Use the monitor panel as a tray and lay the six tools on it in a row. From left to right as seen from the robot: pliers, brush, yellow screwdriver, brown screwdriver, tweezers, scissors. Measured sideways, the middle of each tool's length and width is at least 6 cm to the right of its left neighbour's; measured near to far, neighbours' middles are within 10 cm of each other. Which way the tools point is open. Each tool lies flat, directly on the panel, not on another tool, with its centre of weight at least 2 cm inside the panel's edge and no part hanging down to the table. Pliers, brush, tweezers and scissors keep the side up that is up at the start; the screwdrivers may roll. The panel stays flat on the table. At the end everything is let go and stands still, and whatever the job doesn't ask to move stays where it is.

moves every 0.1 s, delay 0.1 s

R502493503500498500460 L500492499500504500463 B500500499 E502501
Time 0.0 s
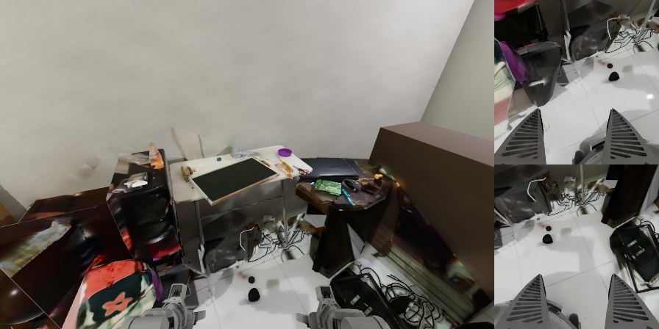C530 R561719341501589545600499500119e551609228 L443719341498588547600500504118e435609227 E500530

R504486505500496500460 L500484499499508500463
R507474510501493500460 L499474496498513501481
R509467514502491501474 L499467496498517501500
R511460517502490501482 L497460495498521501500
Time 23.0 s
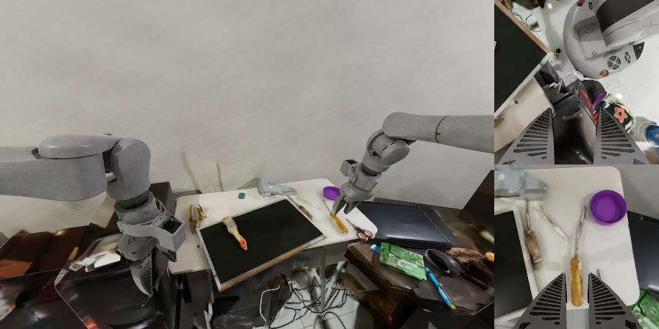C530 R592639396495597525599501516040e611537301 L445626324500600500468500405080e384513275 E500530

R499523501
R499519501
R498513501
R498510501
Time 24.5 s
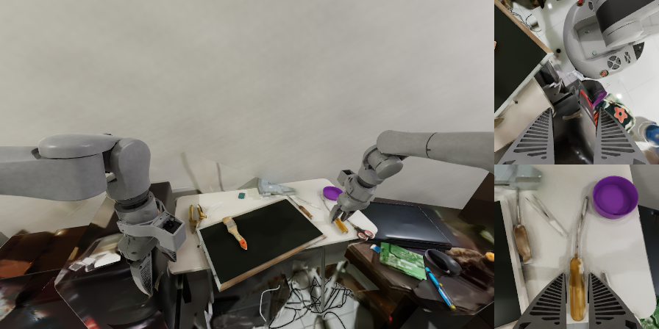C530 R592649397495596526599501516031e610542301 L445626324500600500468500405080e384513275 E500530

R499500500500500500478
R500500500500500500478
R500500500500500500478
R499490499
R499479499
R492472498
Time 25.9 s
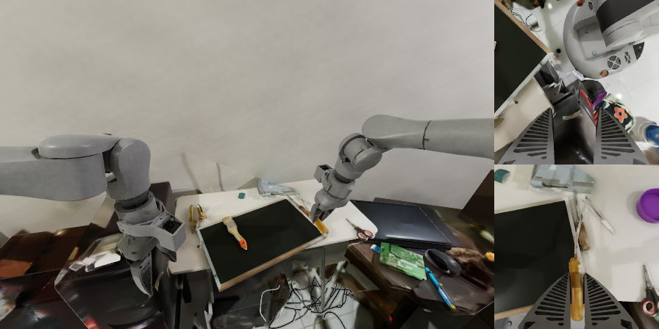C530 R562636384492597525597501526022e612536301 L445626324500600500468500405080e384513275 E500530

R436502471499492500490
R435501472499492500490
R434498474500492500490
R439498476500492500490
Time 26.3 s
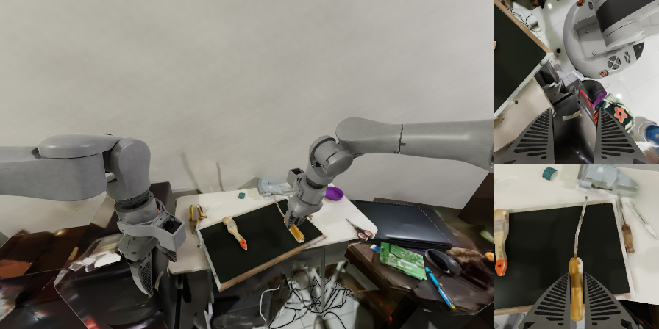C530 R537636374490597524593501536022e607538305 L445626324500600500468500405080e384513275 E500530

R444499477500493500490
R455503482500494500490
R464506485500495501490e482492511
R475508489e487490508
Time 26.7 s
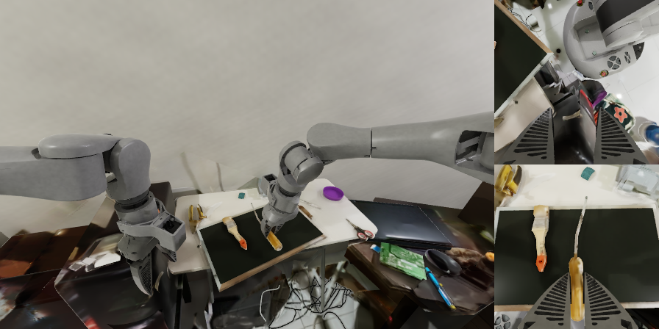C530 R518637366488597523590501544022e599538310 L445626324500600500468500405080e384513275 E500530

R480505496
R487506499
R494509498
R499509499e496491503
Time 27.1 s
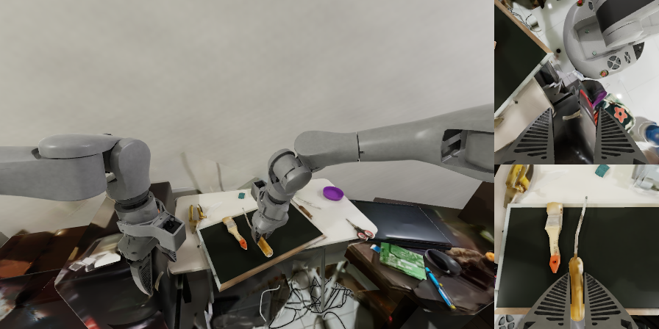C530 R511640364487596523589502545022e595537312 L445626324500600500468500405080e384513275 E500530

R500508500e496488503
R497499505
R498499504
R499500502
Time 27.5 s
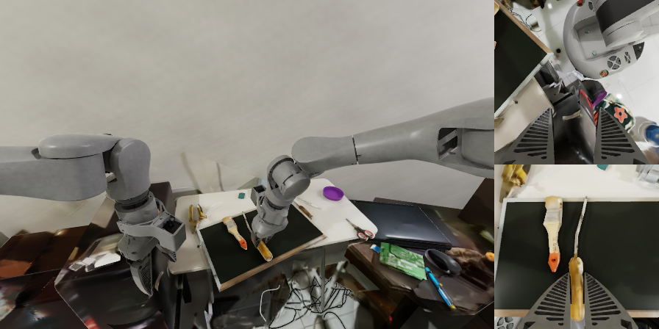C530 R511643363487597522589502545022e594535313 L445626324500600500468500405080e384513275 E500530

R500499502e498494501
R500499502e498494501
R498496503
R499497502
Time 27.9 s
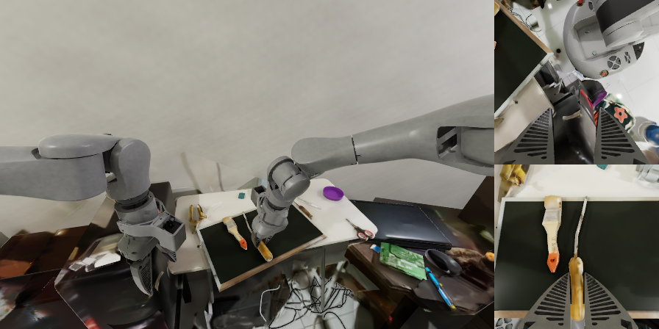C530 R511644363487597523589502545022e594534313 L445626324500600500468500405080e384513275 E500530

R499498501
hold
hold
hold
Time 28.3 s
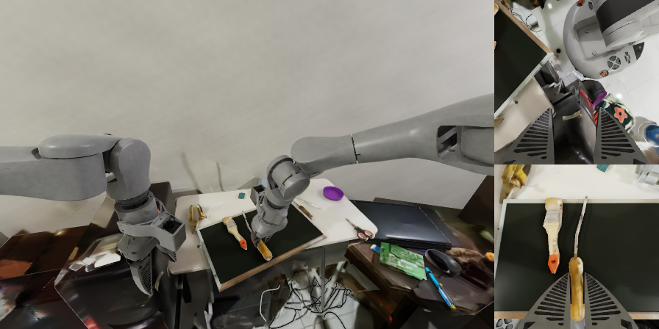C530 R511643363487596523589502545022e594534313 L445626324500600500468500405080e384513275 E500530

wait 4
R500500500500501500516
R500500500500501500516
R501500501500500499515
hold
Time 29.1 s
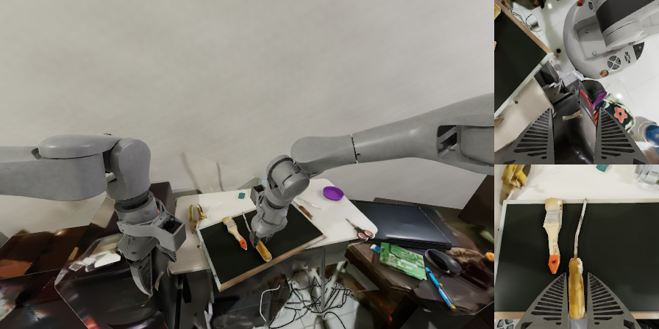C530 R511643363487596523589502545035e594533313 L445626324500600500468500405080e384513275 E500530

hold
hold
hold
R501489500
R501478500
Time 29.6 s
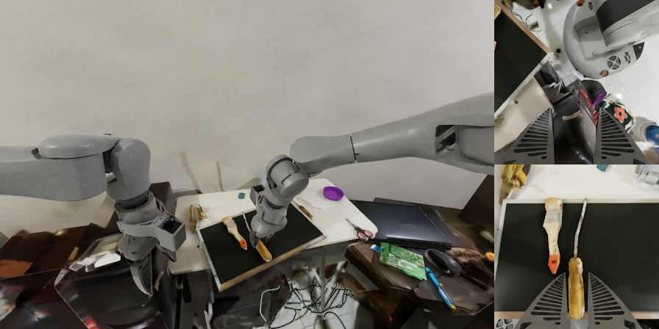C530 R511643363487597523589501545036e594533313 L445626324500600500468500405080e384513275 E500530

R509466503
R519460504
R540472508500500500500e525477485
R554486510499500499500e530487481
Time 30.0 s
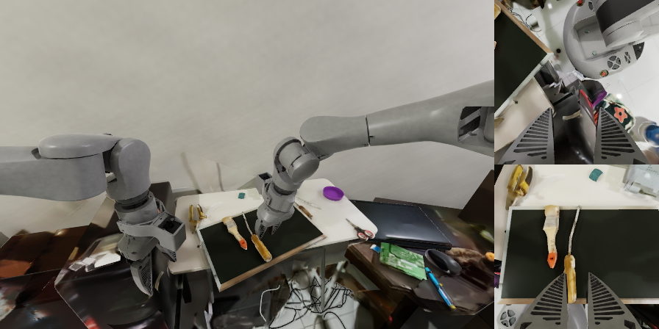C530 R517632363488597522589501545036e598527311 L445626324500600500468500405080e384513275 E500530

R562494512499500499500
R562498511498500499500
R564501509
R563500510498501499500
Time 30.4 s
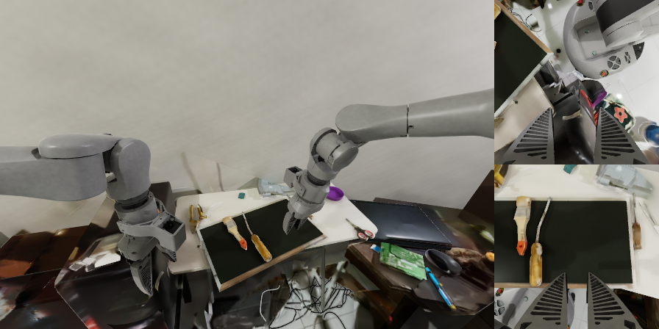C530 R541630367489598519589501546036e609524303 L445626324500600500468500405080e384513275 E500530

R564500509497501499500
R564500509e515510485
R563500508498501499500e513510486
R563505504496501498500
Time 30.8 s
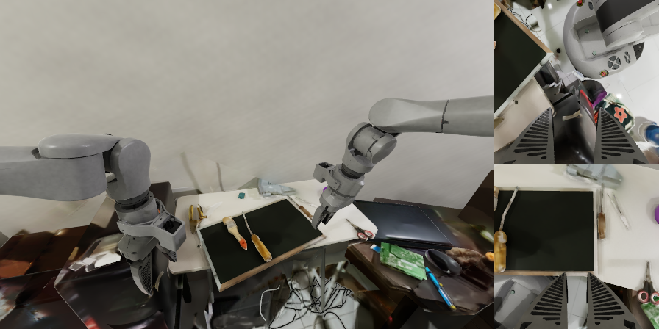C530 R566629371490598517589501546036e616526297 L445626324500600500468500405080e384513275 E500530

R563505505497501498500
R561503506497501499500
R561504505497501499500
R561505505
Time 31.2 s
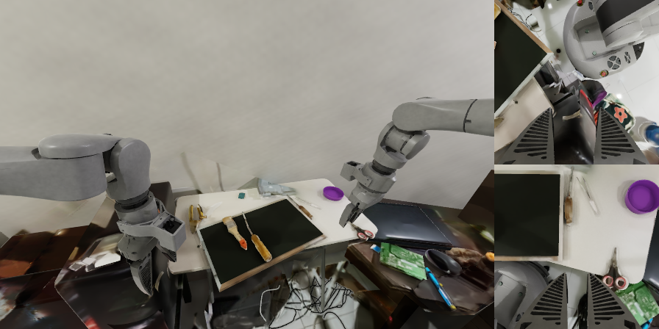C530 R591630374493599513589501545036e619528293 L445626324500600500468500405080e384513275 E500530

R552506508499500500500
R545508509
R533510508
R526511506
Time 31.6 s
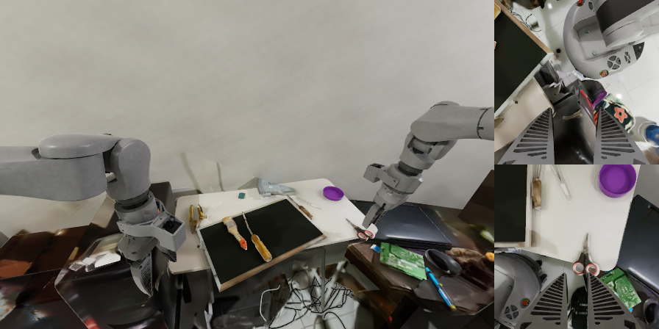C530 R611634376493599511589502545036e620529292 L445626324500600500468500405080e384513275 E500530

R513509502
R505505499
R500502499
R501502499
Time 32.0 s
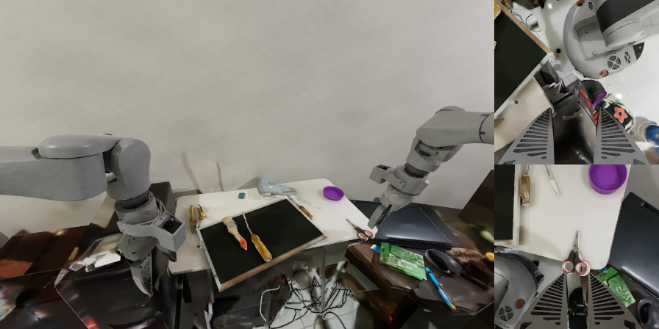C530 R616635377493599511589501545036e620530292 L445626324500600500468500405080e384513275 E500530

R501502499
R501502499
R500502499
hold
hold
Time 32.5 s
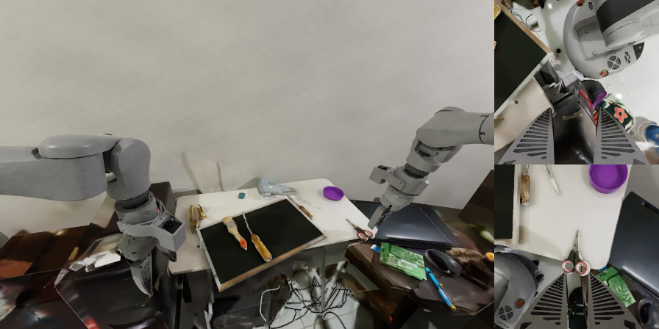C530 R616636377493599511589501545036e620530292 L445626324500600500468500405080e384513275 E500530

hold
hold
R499502501500500499540
R498505502500501499540
R496508503500501500532
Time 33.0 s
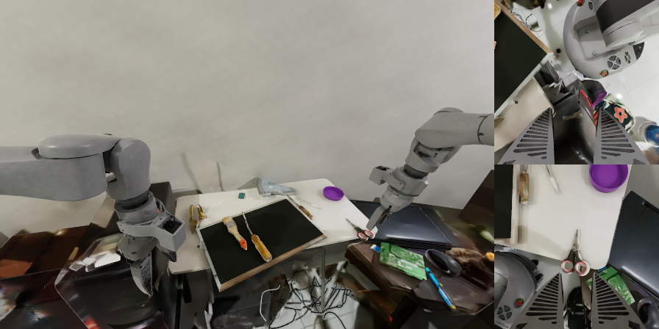C530 R616637377494599511589500545063e620531292 L445626324500600500468500405080e384513275 E500530

R496510502500501501514
R496513503500501501507
R496516504
R496519503
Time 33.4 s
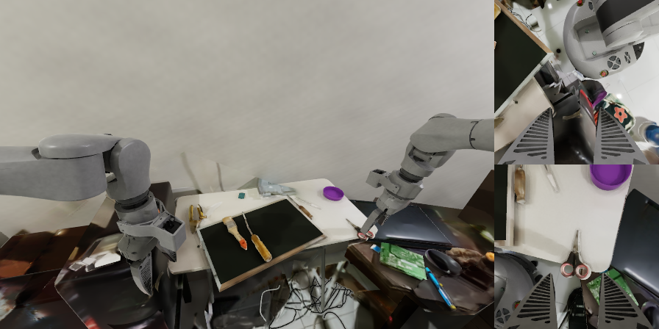C530 R616641378494599511590501544085e619533294 L445626324500600500468500405080e384513275 E500530

R496521502
R497518501
R498515500
R498510500
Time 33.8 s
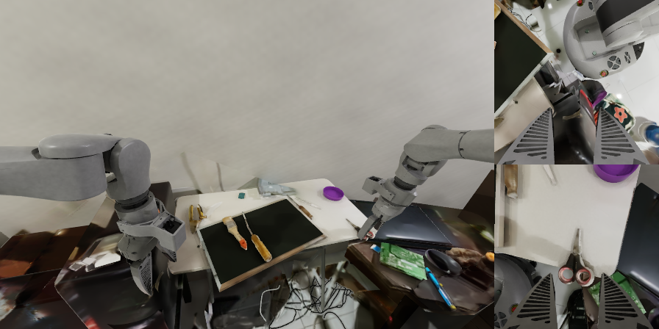C530 R615649379494599511590501544085e617537295 L445626324500600500468500405080e384513275 E500530

R498506501
R498502502
R498500501
R498499501
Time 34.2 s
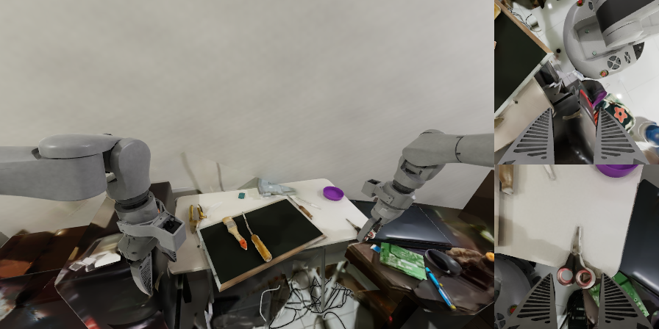C530 R615651379494599511590501544085e617538295 L445626324500600500468500405080e384513275 E500530

R498499501
R498500501
hold
hold
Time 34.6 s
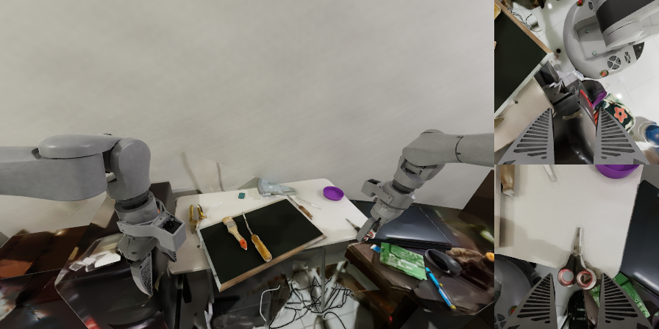C530 R615651379494599511590501544085e617538295 L445626324500600500468500405080e384513275 E500530

hold
R500500500500501500460
R500500500500501500460
R501500499500500500460
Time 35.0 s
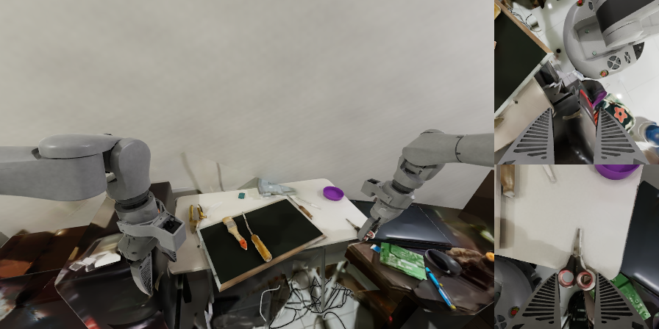C530 R614651379493599511590501544066e617538295 L445626324500600500468500405080e384513275 E500530

R501500499500500500460
R501500499500500500460
R501500499500500499460
R499489499
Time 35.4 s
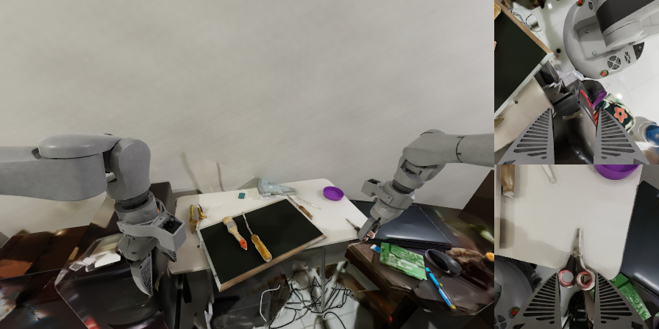C530 R614651379493599512590501544065e617538295 L445626324500600500468500405080e384513275 E500530

R498478499
R491472502
R484472501
R469476500500498501490
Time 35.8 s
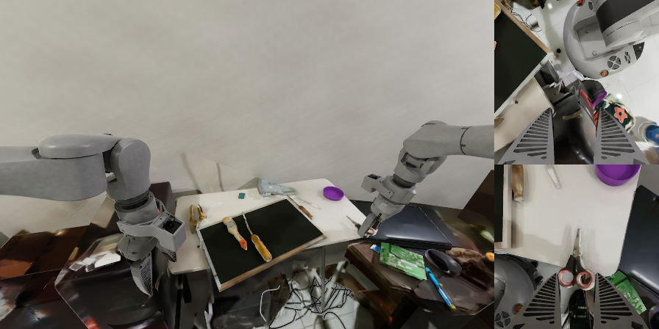C530 R612644378494599511590501544065e618534295 L445626324500600500468500405080e384513275 E500530

R458481500500496501490
R445487499500494500490
R437491497500493499490
R436495496500493500490
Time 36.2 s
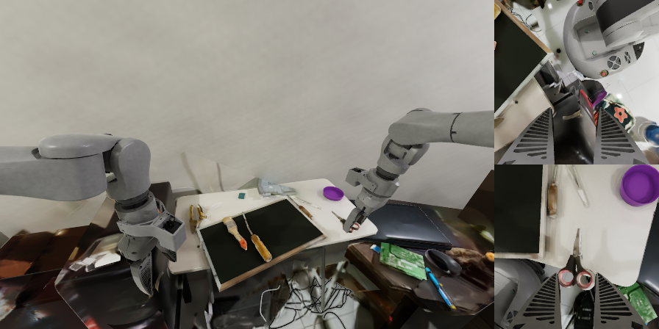C530 R594638378493599511588501548065e616531297 L445626324500600500468500405080e384513275 E500530

R439499494500493500490
R451504494500494499490
R460507495499495499490
R472511496
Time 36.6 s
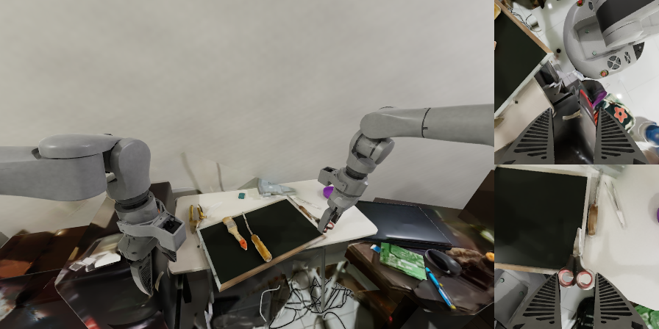C530 R571637376492599510583501555065e611531302 L445626324500600500468500405080e384513275 E500530

R480513497
R489513499
R494512500e497497502
R497509501e499494501
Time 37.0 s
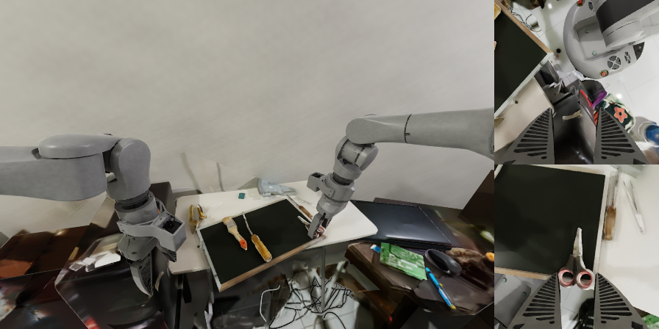C530 R565643374493599509582501557065e607533305 L445626324500600500468500405080e384513275 E500530

R497502505
R497501505
R500503502
R500502500
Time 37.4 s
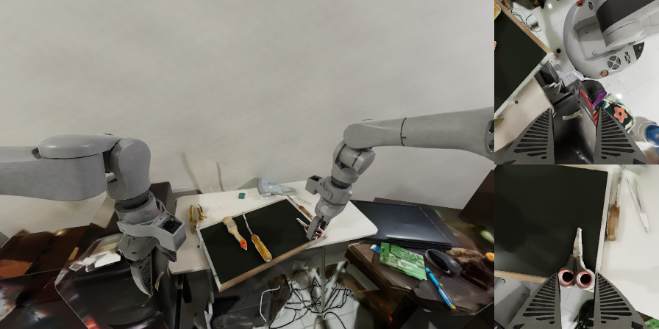C530 R564645375492599510582501557065e607533305 L445626324500600500468500405080e384513275 E500530

hold
hold
hold
R501501500500500500514 L500501511501504501500
R501501500500500500513 L500502523502508502500
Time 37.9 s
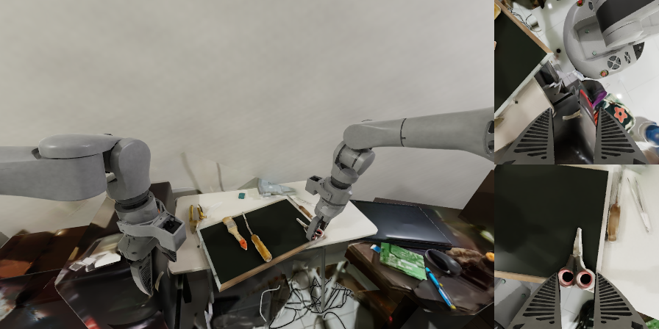C530 R564645375492599509582501557065e607533305 L445626324500600500467500406080e385513276 E500530

R501490500500500500512 L500504539504514503500
R502479500 L500505550505518504500
R515469503500505500500 L501506557505521505500e525483533
R526464505500510501500 L500507565506523506500e529482535
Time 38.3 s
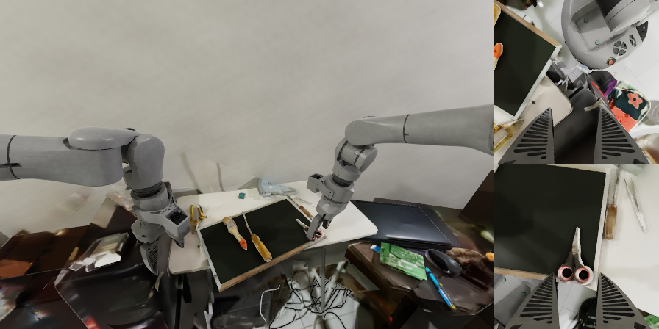C530 R565641375493599509583501556075e607531305 L445627336497600504451502413082e389511282 E500530

R500500500500500500500 L500500500500500500500 B500500500
R500500500500500500500 L500500500500500500500 B500500500
R501498496 L498502504
R507494501
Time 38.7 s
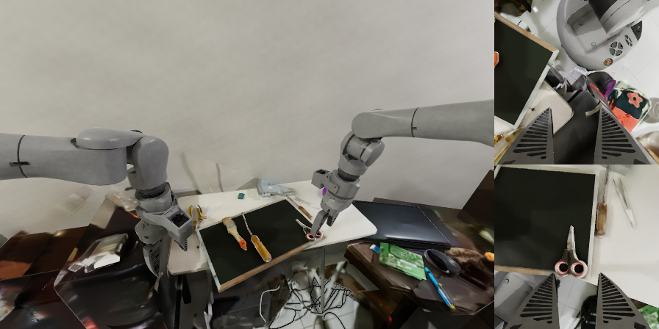C530 R568638375493599509585502553075e609529304 L447628336497600502447500415082e390511284 E500530

R501497502
R500497501
R500497500
R500497500
R499498500
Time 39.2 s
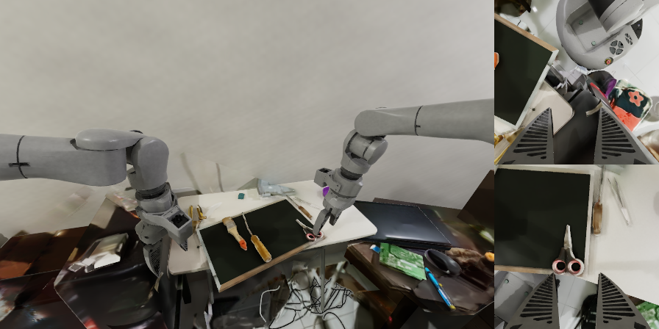C530 R569637375493599509586502552075e609529304 L447628336497600502446500416082e390511284 E500530

hold
hold
hold
R509495502500505500500 L507498500501501502500
R518490503500510500500 L514496500502503503500
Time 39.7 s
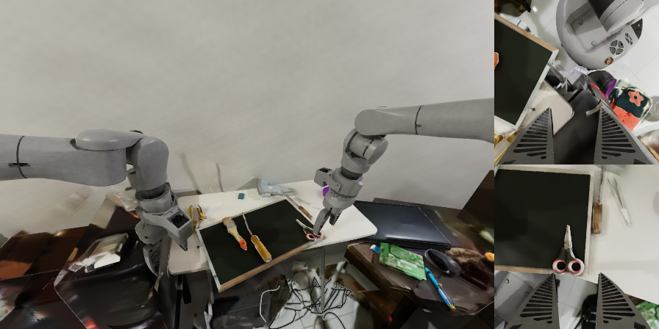C530 R570636375493599509586502551075e609529303 L447628336497600503446500416082e390510285 E500530

R535489507500517499500 L520494505503506504500
R545489508500522499500 L522493511504507505500e528477527
R556494508500525499500 L519494517504509505500e530475525
R561498508500527499500e508497493 L515491526505510504500
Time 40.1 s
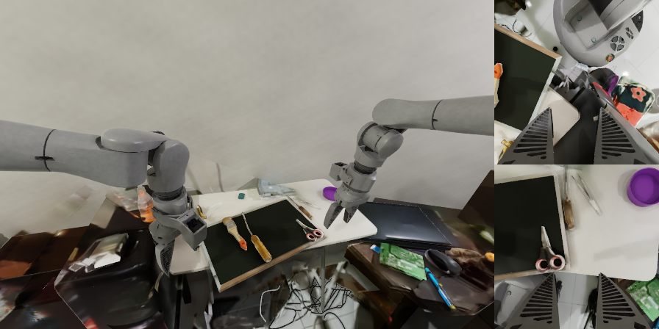C530 R583632377495599510596502528075e612528301 L454627338491599507440500420082e397506292 E500530

R557500508500526499500e505498496 L511495523503510503500
R550497513501523499500 L508498520503509503500e520484511
R539499509500518500500 L506499529503511503500e523482512
R533502504500515499500 L505497539504513504500
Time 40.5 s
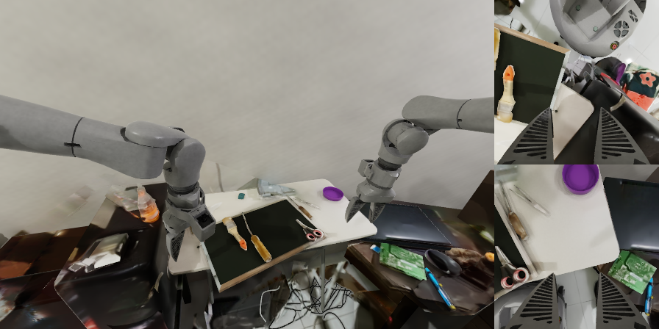C530 R603631380499599510600502494075e614528299 L457626347488598513430500429082e405501298 E500530

R518504500499508499500 L498500549504513503500
R508504500 L491505554503513502500
R501504498 L486508555502512502500e518499512
R501503498 L485509555502512502500e521501514
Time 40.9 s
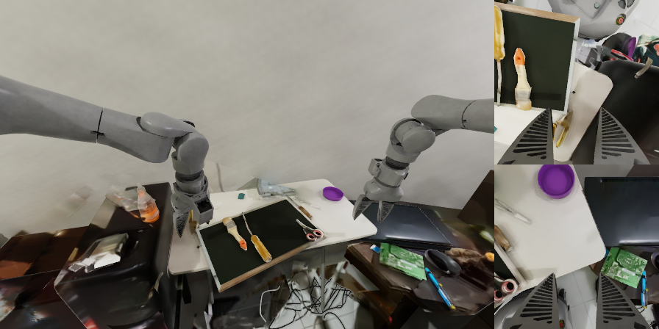C530 R609631381501599510599501484075e613528300 L455627368487597520419501442082e412499302 E500530

R501503498e500494500 L487505559503513502500
R501503498e500493500 L486507557503513501500
R497496506 L487509551502512501500
R499499502 L488509547502510502500
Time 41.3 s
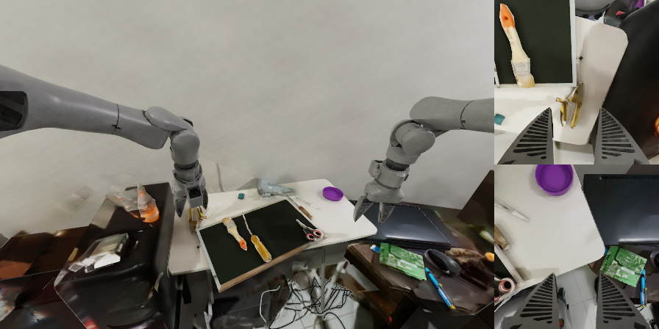C530 R610632381501600509599500484075e613527300 L449629392489596527410501457082e419502308 E500530

L492508537501508501500
R501501499 L495507529500507501500
L499504515500504500500
L502502503
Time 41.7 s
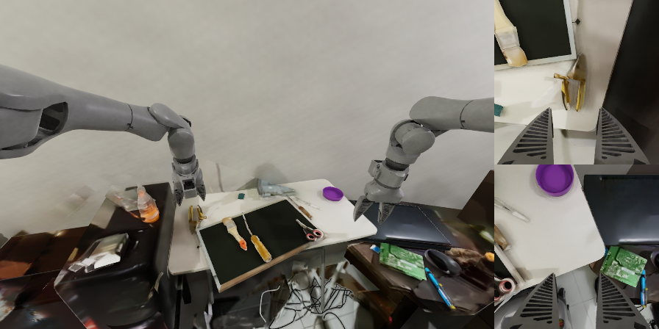C530 R610632381501600509599500484075e613527300 L445631406490595530406501466082e427507313 E500530

L503501499
L503500499
L503500500
L502500500
hold
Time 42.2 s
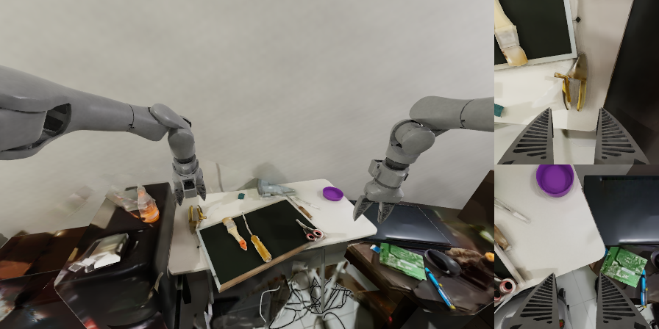C530 R610632381501600509599501484075e613527300 L445632407490595530406501467082e427508313 E500530

hold
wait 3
L504506493500499501500
L508512486500498501500
L505524489
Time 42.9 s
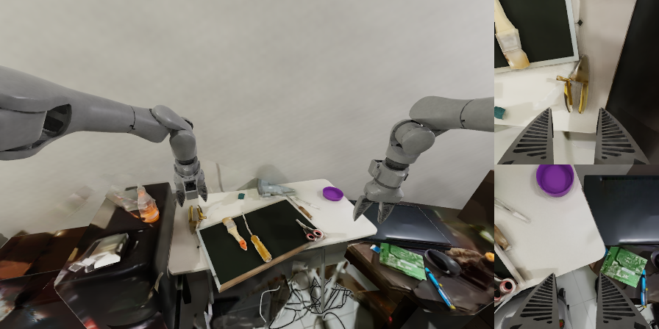C530 R610632381501600509599501484075e613527300 L447633405490595530406501467082e427508313 E500530

L500533495
L499534497
L499529499
L498521500
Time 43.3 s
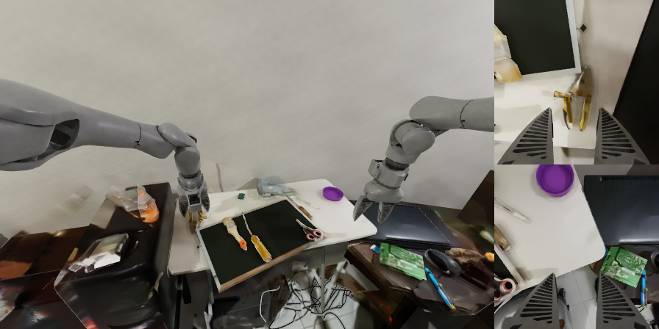C530 R610632381501600509599501484075e613527300 L448644403490595530406501466082e428513314 E500530

L498515500
L498507500
L498503501
L498501501
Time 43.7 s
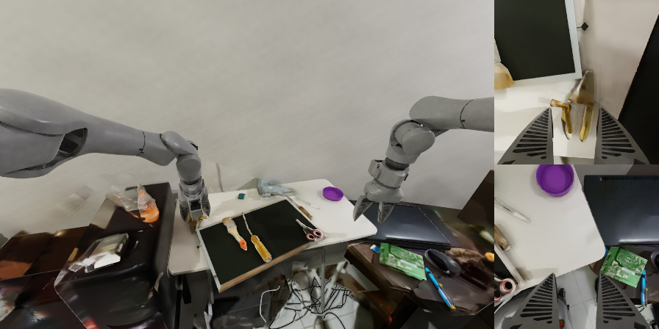C530 R610632381501600509599501484075e613527300 L448649402490595529406500466082e429516315 E500530

L498501501
L498500501
L498500501
hold
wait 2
